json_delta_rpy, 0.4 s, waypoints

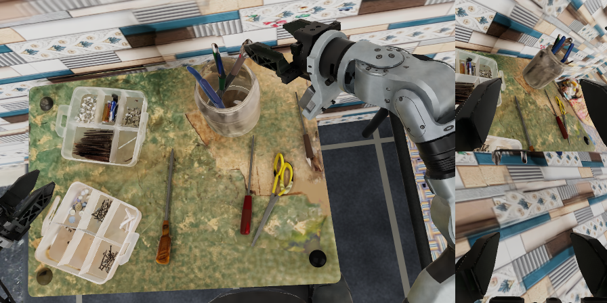R 426 -32 340, 61 64 -47, -52 77 37, 67. L 279 347 232, 76 -63 -16, -43 -67 60, 72. Camera 148 -9 848, 24 9 -97, -7 -99 -11

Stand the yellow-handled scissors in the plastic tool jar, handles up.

{"right": {"position": {"x": -81.8, "y": -35.5, "z": -84.1}, "rotation": {"roll": -16.0, "pitch": 26.8, "yaw": -10.0}, "grip": 0.83}, "left": {"position": {"x": 0.0, "y": -0.1, "z": 0.1}}}
